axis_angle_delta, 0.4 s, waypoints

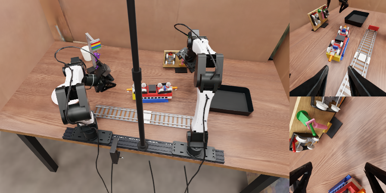R 470 -176 152, 41 13 -90, -60 -71 -38, 89. L 217 184 194, 46 -76 -45, -86 -51 -1, 32. Camera -472 -96 919, 65 11 -75, 17 -99 0

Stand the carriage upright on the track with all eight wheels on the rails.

right position: -2.3 2.7 -0.2; rotation: -0.36 0.02 0.93 23.4; gripper: 8.9
left position: 0.0 0.0 0.0; rotation: 0.27 -0.91 -0.31 0.1
